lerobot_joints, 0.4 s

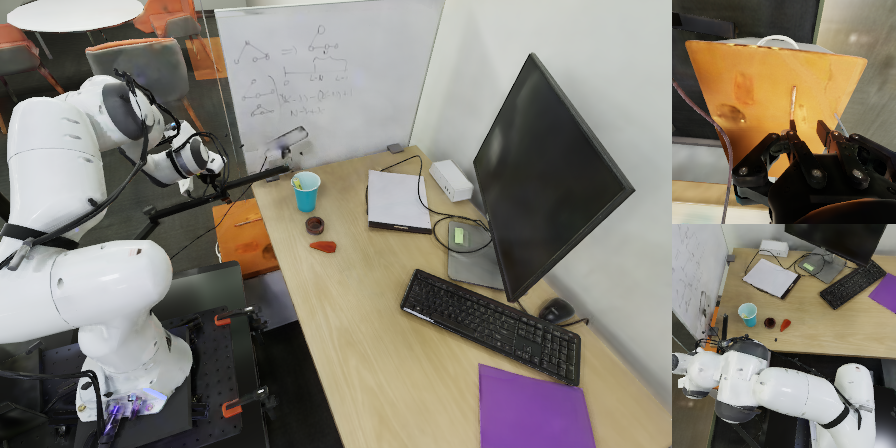R joints 91 61 -15 -91 -6 152 81, 185 649 -70, 27 -2 -96, -13 99 -5, 37. Camera 265 -341 821, 24 62 -74, 95 -31 4
{"j1.pos": 91.3, "j2.pos": 61.1, "j3.pos": -15.3, "j4.pos": -91.0, "j5.pos": -6.2, "j6.pos": 152.2, "j7.pos": 80.5, "grip.pos": 42}

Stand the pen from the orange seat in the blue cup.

{"j1.pos": 92.2, "j2.pos": 76.9, "j3.pos": -17.6, "j4.pos": -73.3, "j5.pos": -3.5, "j6.pos": 143.4, "j7.pos": 91.5, "grip.pos": 43}
